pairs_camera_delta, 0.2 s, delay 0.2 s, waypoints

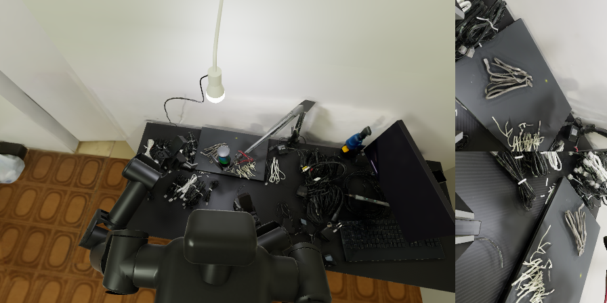R 51 235 1198, -30 -30 91, 92 -35 18, 19. L -167 21 1199, 53 -12 84, 64 71 -30, 107. Camera 1261, 2 -41 -91

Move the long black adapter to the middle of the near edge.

R: position x=-31 y=+5 z=-5 rotation rx=+0.8 ry=-0.5 rz=-0.8 grip=-19 | L: position x=+0 y=+0 z=+0 rotation rx=-0.1 ry=+0.3 rz=+0.2 grip=-1
